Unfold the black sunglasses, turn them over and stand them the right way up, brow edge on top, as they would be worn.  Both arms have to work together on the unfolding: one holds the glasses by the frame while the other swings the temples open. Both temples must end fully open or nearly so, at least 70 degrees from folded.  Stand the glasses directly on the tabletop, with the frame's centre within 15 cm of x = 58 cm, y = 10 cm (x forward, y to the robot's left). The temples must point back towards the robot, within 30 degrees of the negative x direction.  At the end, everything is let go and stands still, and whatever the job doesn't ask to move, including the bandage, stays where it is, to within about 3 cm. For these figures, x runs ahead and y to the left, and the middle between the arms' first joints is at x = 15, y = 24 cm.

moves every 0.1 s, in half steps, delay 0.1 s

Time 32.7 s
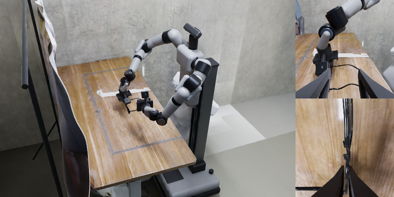C534 R460805673513599505407514466006e497716736 L489757628475500597597500525039e559697572

hold
R501510498
R501516498
R503516497
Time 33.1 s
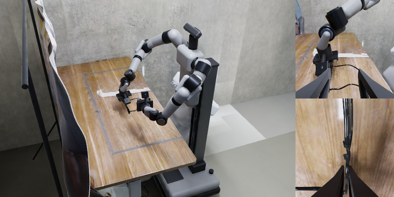C534 R460806673513599505407514466006e497716736 L489757628475500597597500525039e559697572

R501510498
R499504497501498503519
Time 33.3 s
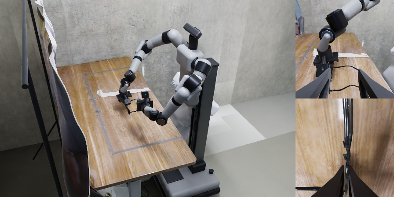C534 R460807673513599505407514466006e497717735 L489757628475500597597500525039e559697572

R499504497501500503519
R501502496500500500515
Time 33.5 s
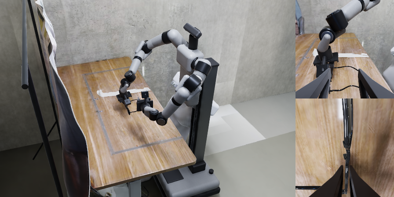C534 R460807673513599506407514465022e497717735 L489757628475500597597500525039e559697572

hold
hold
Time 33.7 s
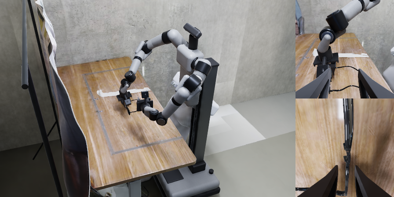C534 R460808673512599506407514465024e497717735 L489757628475500597597500525039e559697572

hold
hold
R498488499500500500526
